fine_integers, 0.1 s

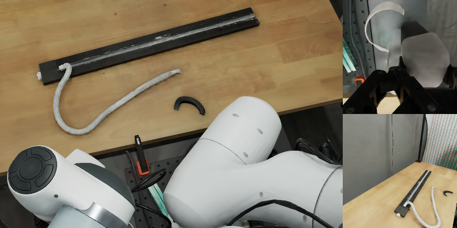R 1 280 176, 0 0 -100, 0 100 0, 50. Camera -219 135 1057, 43 -9 -90, -20 -98 0
58,27971,17560,50,31385,58,4991

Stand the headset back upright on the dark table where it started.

545,27907,16967,-190,31354,188,1015
